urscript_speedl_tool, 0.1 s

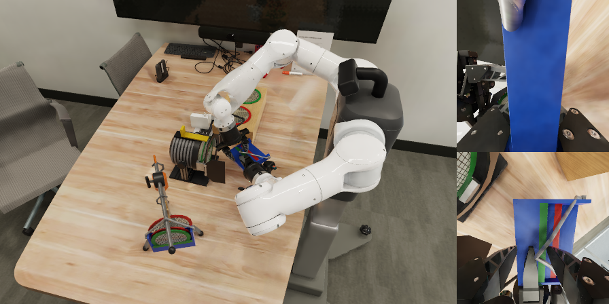R 47 911 869, 34 93 -12, 85 -25 47, 54. L 52 928 863, -41 27 87, 34 93 -13, 21. Camera 1042, 0 71 70, 100 0 0

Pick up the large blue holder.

speedl(in_tool([0.000, 0.000, 0.000, 0.00, 0.00, 0.00]), a=5) # right
rq_move(142) # right
speedl(in_tool([0.000, 0.000, 0.000, 0.00, 0.00, 0.00]), a=5) # left
rq_move(255) # left
